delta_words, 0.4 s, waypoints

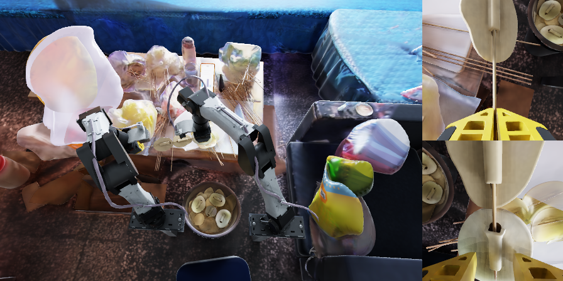R -38 802 464, -3 100 4, -21 -5 98, 28. L -280 809 411, 49 86 11, 22 0 -97, 1. Camera 1363, 0 88 48, 100 0 0

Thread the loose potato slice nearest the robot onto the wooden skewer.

R right 7 up 28 near 2 tipleft 1 open 6 L right 0 tipaway 0 close 1
